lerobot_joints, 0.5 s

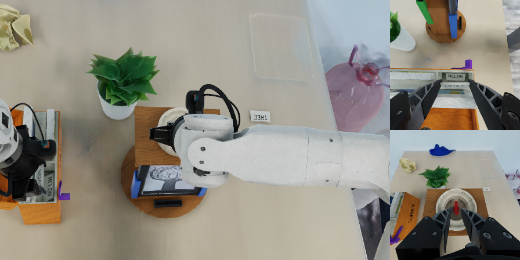R joints 28 -70 -19 -105 167 1 -75, 461 3 282, 55 -4 -83, -6 -100 1, 19. L joints 1 -21 5 -90 -22 18 -75, 420 282 163, 1 -35 -94, -100 -2 0, 55. Camera 11 193 1170, 45 -21 -87, -9 -98 19
{"right_j1.pos": 27.9, "right_j2.pos": -69.5, "right_j3.pos": -18.6, "right_j4.pos": -104.7, "right_j5.pos": 167.5, "right_j6.pos": 0.5, "right_j7.pos": -74.9, "right_grip.pos": 24, "left_j1.pos": 1.0, "left_j2.pos": -21.4, "left_j3.pos": 4.8, "left_j4.pos": -89.6, "left_j5.pos": -22.1, "left_j6.pos": 18.1, "left_j7.pos": -74.9, "left_grip.pos": 70}

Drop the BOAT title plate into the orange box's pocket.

{"right_j1.pos": 27.9, "right_j2.pos": -69.5, "right_j3.pos": -18.6, "right_j4.pos": -104.7, "right_j5.pos": 167.5, "right_j6.pos": 0.5, "right_j7.pos": -74.9, "right_grip.pos": 25, "left_j1.pos": 1.9, "left_j2.pos": -21.9, "left_j3.pos": 5.3, "left_j4.pos": -89.2, "left_j5.pos": -22.1, "left_j6.pos": 17.6, "left_j7.pos": -73.8, "left_grip.pos": 18}
